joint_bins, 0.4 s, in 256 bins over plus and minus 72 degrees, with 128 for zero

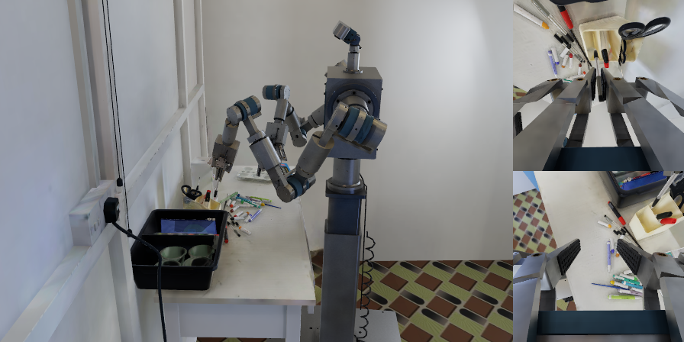R joints 139 -79 -118 -114 64 111 -9, 305 -30 179, 14 55 -82, 97 -25 -1, 64. L joints -114 -115 115 -118 -9 120 -123, 474 78 204, 27 -52 -81, 95 0 31, 8. Camera 83 1828 880, 13 -93 -34, -99 -14 0

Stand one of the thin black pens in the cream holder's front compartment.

128 128 128 128 128 128 128 181 126 131 134 134 126 123 112 0
